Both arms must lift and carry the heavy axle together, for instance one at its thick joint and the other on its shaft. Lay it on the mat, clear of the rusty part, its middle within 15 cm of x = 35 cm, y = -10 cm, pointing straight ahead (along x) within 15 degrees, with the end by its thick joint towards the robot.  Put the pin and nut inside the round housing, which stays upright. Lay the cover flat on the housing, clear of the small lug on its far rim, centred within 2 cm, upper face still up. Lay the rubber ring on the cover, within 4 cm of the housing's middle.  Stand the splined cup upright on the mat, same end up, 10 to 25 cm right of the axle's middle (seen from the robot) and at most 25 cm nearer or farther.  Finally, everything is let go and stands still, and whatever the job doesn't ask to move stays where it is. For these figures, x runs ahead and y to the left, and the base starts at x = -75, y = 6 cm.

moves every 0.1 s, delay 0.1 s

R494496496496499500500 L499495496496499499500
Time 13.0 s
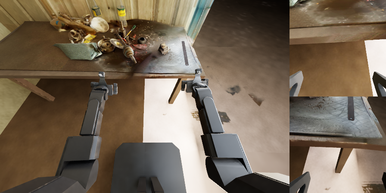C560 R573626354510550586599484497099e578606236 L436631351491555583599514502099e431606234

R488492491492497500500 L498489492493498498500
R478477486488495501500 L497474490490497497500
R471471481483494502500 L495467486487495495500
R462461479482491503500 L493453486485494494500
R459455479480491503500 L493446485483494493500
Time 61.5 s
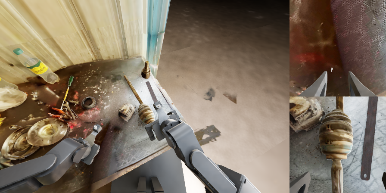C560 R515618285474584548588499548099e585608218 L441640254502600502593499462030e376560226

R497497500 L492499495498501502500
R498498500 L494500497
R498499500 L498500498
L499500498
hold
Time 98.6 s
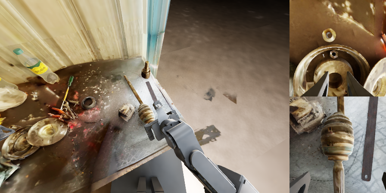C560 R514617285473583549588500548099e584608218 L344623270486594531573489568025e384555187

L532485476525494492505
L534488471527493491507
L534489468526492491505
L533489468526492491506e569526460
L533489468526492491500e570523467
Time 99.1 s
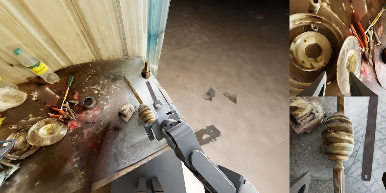C560 R514617285473583549588500548099e584608218 L361618259493573568561449560033e409567165

L527494472525491492506
L523498476523492493500
L515510485520492493500
L509524491518492493500
L506530499517493492500
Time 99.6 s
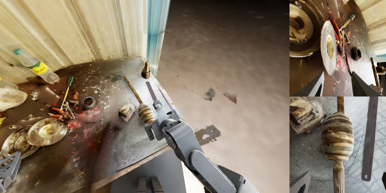C560 R514617285473583549588500548099e584608218 L376618249492539592548421538038e435577157

L504535500514494492500
L501530498507496495500
L498523497501497497500
L497509496
L498503499
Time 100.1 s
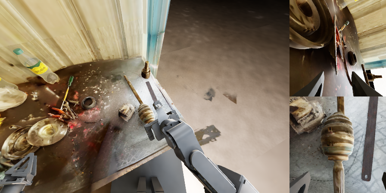C560 R514617285473583549588500548099e584608218 L377629249488524596540412526038e440587164

hold
hold
hold
L498500508500500500495
L497501515500500500495
L497500523500501501492
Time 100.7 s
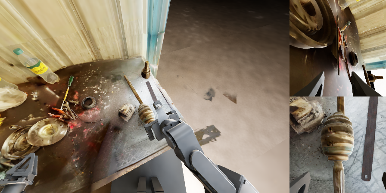C560 R514617285473583549588500548099e584608218 L377630250487524596539412527036e440587165

L496500525500501501495
L496498523
L494497521
L493496516
L493496513
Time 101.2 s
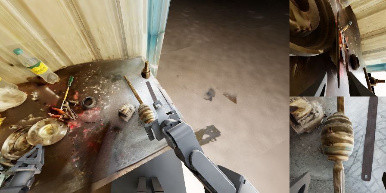C560 R514617285473583549588500548099e584608218 L377633259487524596538412527030e439591170

L494497507
L495497504
L495496502500501501470
L495496502500501502470
L496496502500500501484
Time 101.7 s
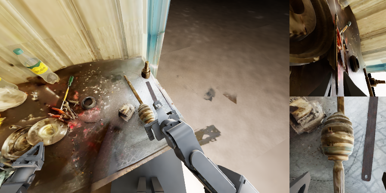C560 R514617285473583549588500548099e584608218 L376633261487524596538412527009e438592172

L498496502
L499494502
L499495502
L499495502
L499496501
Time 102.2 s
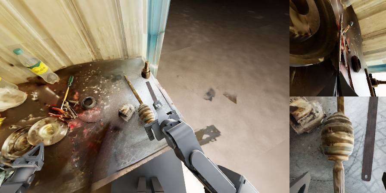C560 R514617285473583549588500548099e584608218 L376634261487525596538412528003e437592172

L499498501
hold
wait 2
L500490500501499500498
L500481500
L500468498502498499498
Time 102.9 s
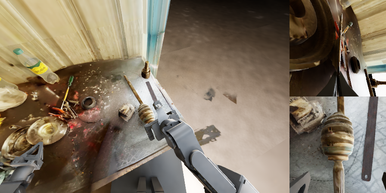C560 R514617285473583549588500548099e584608218 L376632262487525596538412528003e437592171

L498464492502496498498
L496472489504493497498
L495483489505490496498
L493497485507484491498
L490500483509479488498
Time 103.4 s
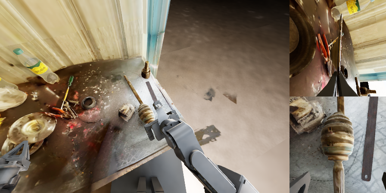C560 R514617285473583549588500548099e584608218 L372618261478520595531409527003e440590168

L486503482511477487498
L485502483513476487498
L484505482511477488498
L487506483510478488498
L491509486508484491498
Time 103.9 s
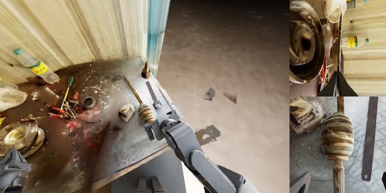C560 R514617285473583549588500548099e584608218 L362620253445513583502401516003e452595172

L496511490506489494498
L499517492503494496498
L501521492501497497498
L503518493500498497498
L503512495500498497498
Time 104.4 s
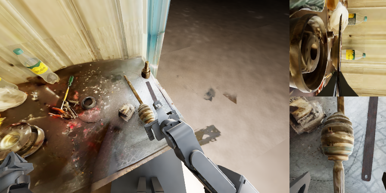C560 R514617285473583549588500548099e584608218 L359623251436510576496401509003e455598177

L503506497
L504506497e503499498
L504505497
L504506496
L504506497
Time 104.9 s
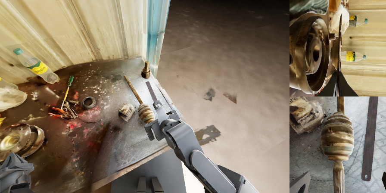C560 R514617285473583549588500548099e584608218 L359623250435510575495400509003e455598177

L503506497
L502504497
L501502498
hold
hold
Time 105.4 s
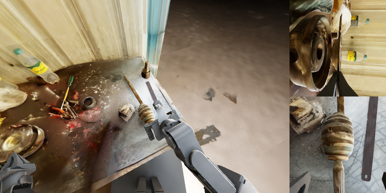C560 R514617285473583549588500548099e584608218 L360625250435511575494401509003e456598177

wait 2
L501506500
L501512501
L501517501
L501516503
L500511505
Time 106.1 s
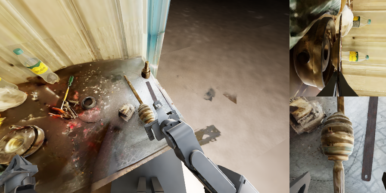C560 R514617285473583549588500548099e584608218 L360629248435511575494401509003e456598177

L500509507
L500506506
L499503506e495501501
L499500506e495500501
L499500505
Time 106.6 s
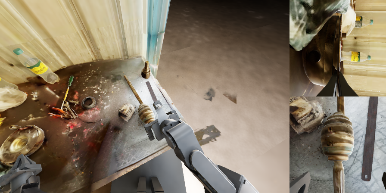C560 R514617285473583549588500548099e584608218 L361632249435511575493401508003e455599178

L499500502
L499500503
L498500502
L498500502
hold
L498499501
L498499501
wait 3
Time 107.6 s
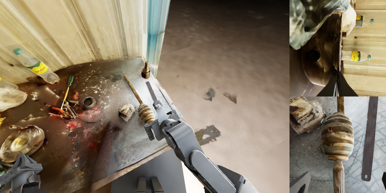C560 R514617285473583549588500548099e584608218 L361632249435511575493401509003e455599178

hold
L499499502
L497499504
L498500504
L499500503
L500500502501500500516
L501500502501500500516
L500500502500500500513
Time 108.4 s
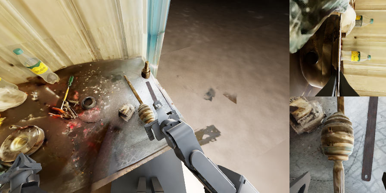C560 R514617285473583549588500548099e584608218 L360631250435510575494401508010e454599178

L501501502
L501502501
L501502501
L505502495
L508502490
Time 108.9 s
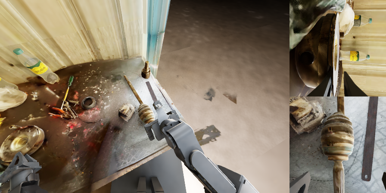C560 R514617285473583549588500548099e584608218 L360631250435510575494400508016e454599178

L515503481500500499509
L520504473500499499509
L524503470497499499509
L523501474495501500505e516482473
L521487486490508504500e503476467
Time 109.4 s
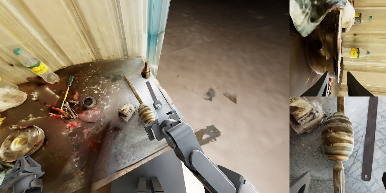C560 R514617285473583549588500548099e584608218 L366631245436510576495401509027e459596174

L522481496484514505500
L522471505481517509500
L522465511481519511500
L522466520481521512508
L522471526480522512507e465472478
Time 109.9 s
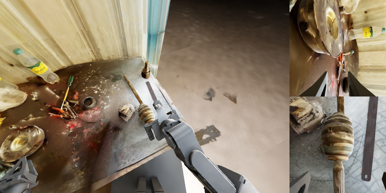C560 R514617285473583549588500548099e584608218 L376624246453530583509408539029e455586161

L525481538480522510516e457481490
L526488545480522510512
L526490550482522509518
L526491552482522509513
L526490555483523510519
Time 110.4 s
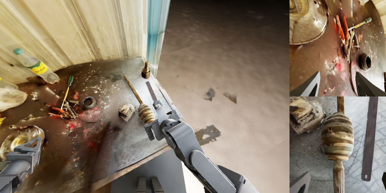C560 R514617285473583549588500548099e584608218 L386621263476559577539434564053e433579161

L528491555483523509513
L527494553482522509518
L527494552482522509512
L527495551481523509518
L526498549480522509513
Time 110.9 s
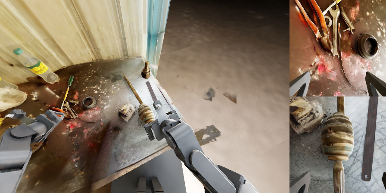C560 R514617285473583549588500548099e584608218 L396620288490582557570466562081e399577187

L526504547481521509516e462487590
L525511545481520509510e480491588
L526518536482515507506
L521518532486512507500
L516517519490508504500
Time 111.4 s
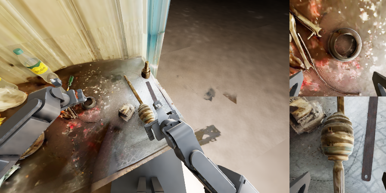C560 R514617285473583549588500548099e584608218 L410622311492595531591494541098e383572227

L511514511493504502500
L509511502496502500500
L509508500e502502506
L507505499e501501503
L506504498
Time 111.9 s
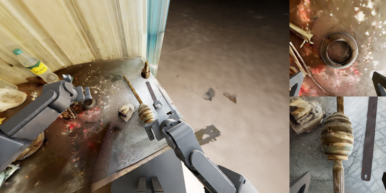C560 R514617285473583549588500548099e584608218 L412625316490596524593501536098e384571238

L505503499
L505503499
L503502498
L502502499
L502502499
L502502499
L502502499
L502502499
L502501499
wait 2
L500510503
L498519505
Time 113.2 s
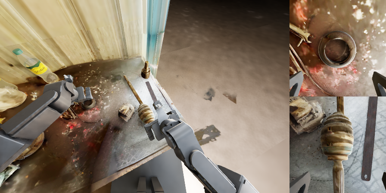C560 R514617285473583549588500548099e584608218 L413626316490596524593500536098e384572238

L495529506
L493532506
L493532504
L494528503
L495522503
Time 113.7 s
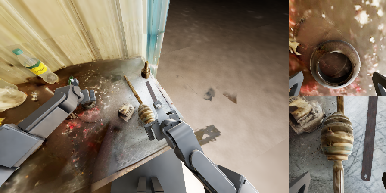C560 R514617285473583549588500548099e584608218 L412638320491596525594500535098e388577239

L496517502
L497509501
L497502501
L499499501500499500467
L499499501500499500467
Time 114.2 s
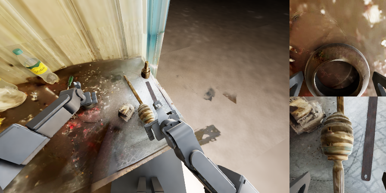C560 R514617285473583549588500548099e584608218 L411644320491597523593500536092e390579240

L499499502501500500480
L499499502501500500490
L499499501500500500490
L499499501500500500490
L499499502
L499499502
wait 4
L500490500
L500480500
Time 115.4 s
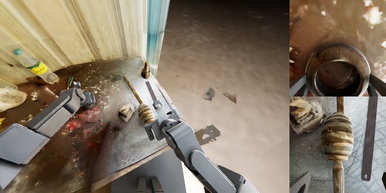C560 R514617285473583549588500548099e584608218 L411644320491597523593500536077e390579240

L499464501
L496452503502501502490
L488450501503501503490
L486456497503501503490
L479469486502499502490
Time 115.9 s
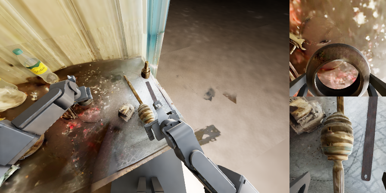C560 R514617285473583549588500548099e584608218 L412629319493597521593499537077e386573240

L472478480502497502490
L460491464500494502490
L454497456499494502490e477466456
L446496452499493503490e478461452
L443493454499493504490
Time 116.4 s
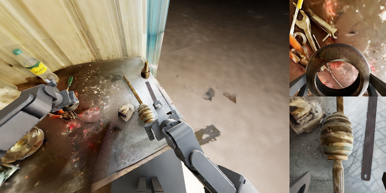C560 R514617285473583549588500548099e584608218 L397623306491597523589497545077e378562226

L445494454499493503490
L446495452499493503490
L443494453499493503490
L442494454499492503490
L442495455499491503490
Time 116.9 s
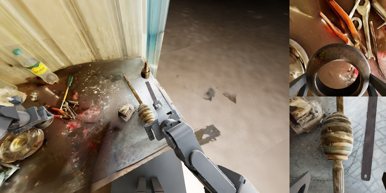C560 R514617285473583549588500548099e584608218 L373622283488597522584498555077e375548203

L446497455499491502490
L456503457498491501490
L463503462498492501490e510501475
L475508476499496501490e508505485
L481514483500497501490
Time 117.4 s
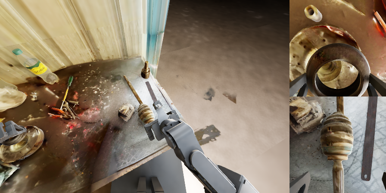C560 R514617285473583549588500548099e584608218 L353621266485597520577499563077e378544189

L490520490
L496523494
L500520497
L499514497
L499508497
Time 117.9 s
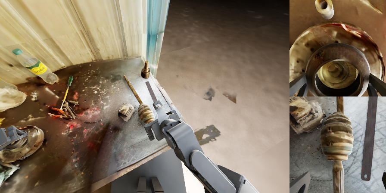C560 R514617285473583549588500548099e584608218 L349629263485597520576498565077e379547188

L500503498
L500501498499500501524
L500501498499500501524
L500501499499501501517
hold
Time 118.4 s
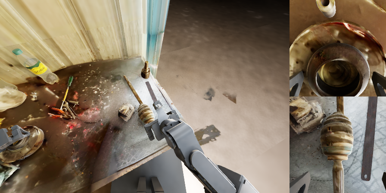C560 R514617285473583549588500548099e584608218 L349630263484597520576499565098e379548188

hold
hold
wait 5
L501490498
L502481496
L505466490503500503500
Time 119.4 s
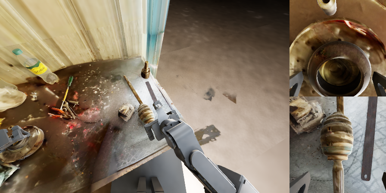C560 R514617285473583549588500548099e584608218 L349629262484597518576500565098e380547187

L508457484506500505500
L513460478508501506500
L514466476509501507500
L512476482508500505500
L508483489505500503500e518501477
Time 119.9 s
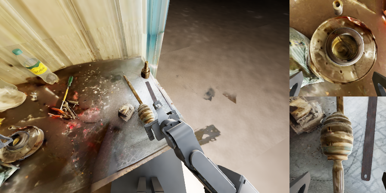C560 R514617285473583549588500548099e584608218 L353613253475593528575501566098e387543172

L503490496
L501494499
L500497500
L500498499
L500498499
L499497499
L499498499
